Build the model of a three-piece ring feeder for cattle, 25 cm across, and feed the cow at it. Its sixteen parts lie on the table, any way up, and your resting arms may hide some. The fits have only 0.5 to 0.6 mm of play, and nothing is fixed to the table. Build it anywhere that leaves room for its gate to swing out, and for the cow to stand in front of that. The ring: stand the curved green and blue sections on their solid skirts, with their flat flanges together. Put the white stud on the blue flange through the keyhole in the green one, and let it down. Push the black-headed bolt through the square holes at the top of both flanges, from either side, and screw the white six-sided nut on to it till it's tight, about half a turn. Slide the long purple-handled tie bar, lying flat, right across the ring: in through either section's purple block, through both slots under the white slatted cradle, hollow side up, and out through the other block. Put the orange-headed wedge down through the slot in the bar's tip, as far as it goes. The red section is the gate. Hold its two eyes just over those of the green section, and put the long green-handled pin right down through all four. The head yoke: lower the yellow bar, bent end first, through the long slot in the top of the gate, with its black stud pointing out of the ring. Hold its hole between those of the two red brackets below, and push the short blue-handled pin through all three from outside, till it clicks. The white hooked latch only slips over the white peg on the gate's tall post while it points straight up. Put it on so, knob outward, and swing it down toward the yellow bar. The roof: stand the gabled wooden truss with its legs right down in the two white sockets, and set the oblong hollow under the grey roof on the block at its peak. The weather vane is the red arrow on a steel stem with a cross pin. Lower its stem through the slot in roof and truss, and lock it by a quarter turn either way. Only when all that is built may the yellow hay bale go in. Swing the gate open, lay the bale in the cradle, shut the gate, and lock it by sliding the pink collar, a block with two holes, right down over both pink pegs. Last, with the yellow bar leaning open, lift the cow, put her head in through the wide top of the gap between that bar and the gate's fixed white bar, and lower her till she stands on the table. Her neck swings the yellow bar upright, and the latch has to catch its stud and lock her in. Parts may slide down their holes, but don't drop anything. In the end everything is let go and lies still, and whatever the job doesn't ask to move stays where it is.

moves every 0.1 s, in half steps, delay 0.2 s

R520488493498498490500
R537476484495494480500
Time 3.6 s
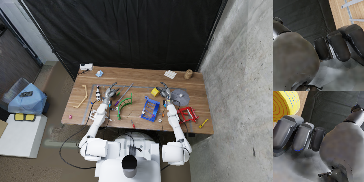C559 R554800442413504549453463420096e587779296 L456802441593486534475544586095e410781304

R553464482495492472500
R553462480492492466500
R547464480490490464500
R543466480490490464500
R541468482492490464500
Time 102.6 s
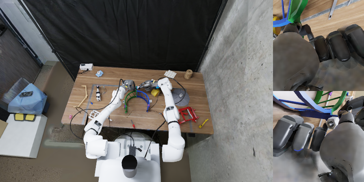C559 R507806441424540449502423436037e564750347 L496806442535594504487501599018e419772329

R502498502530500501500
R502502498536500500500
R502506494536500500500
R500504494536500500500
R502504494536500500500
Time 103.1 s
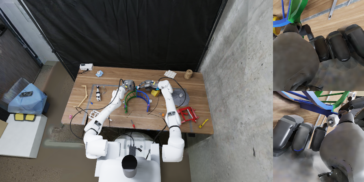C559 R508806442424551460501440420037e568760339 L496806442535594504487501599018e418772329

R502504496536500500500
R502506496536500500500
R502506496534498500500
R502506496534498500500
R504506498534500500500
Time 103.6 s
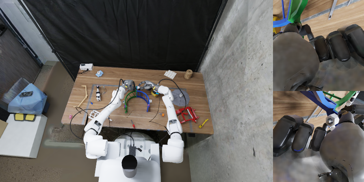C559 R507806442424561478502469405037e571769329 L496806442535594504487501599018e418772329

R504508496534500500500
R504510496534500500500
R502508498534500500500
R500510496534500500500
R500508498534500500500
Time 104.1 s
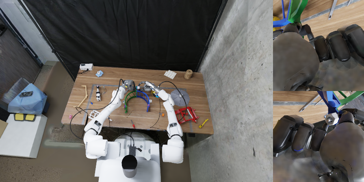C559 R508805442423564499502501400037e571772325 L496806442535594504487501599018e418772329

R498504500520500501461
R498502500504500500461
R498504498500498498480 L496500504
R498502498500498498480 L498500504
R498502498500500498480
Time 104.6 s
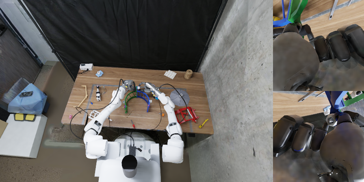C559 R508806442423563509502516401023e570771327 L496806441535594503488501599018e418772329

R498502498
R500502498
hold
hold
hold
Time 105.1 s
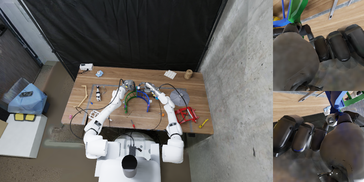C559 R508806442423564509502516401023e571771327 L496806441535594503488501599018e418772329

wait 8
R498502498484498501490
R498502498470498499490
R500502496464500500490
R500502496464500500490
R500502496464500500490
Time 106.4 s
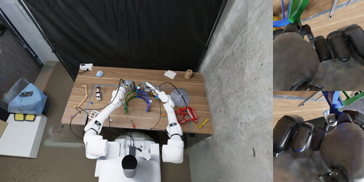C559 R508806442423564498502499400023e571771326 L496806442535594503488501599018e419772329

R500502496464500498490
R498502496462500498490
R498502496462500500490
R498502496462500500490
R498502496462498500490
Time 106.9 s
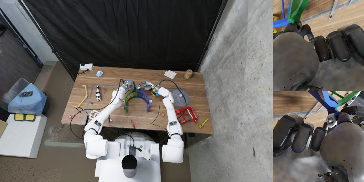C559 R508806442423561478501468405023e571769329 L496806441535594503488501599018e419772329

R498502496462498500490
R498502496462500500490 L496500502
R498502494462500500490 L496500502
R498502494462498500490 L496500502
R498502494460498500490 L496498502
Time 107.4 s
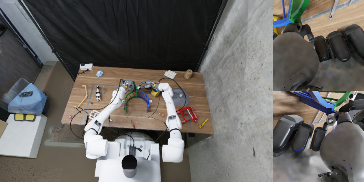C559 R508806442423551461501440420023e568760338 L497806441535594503488501599018e419772329

R498502494460500500490 L494498502
R498502496476500499490 L494500502
R498502496490500498490 L494500502
R498504496 L494498502
R498504496 L494498502
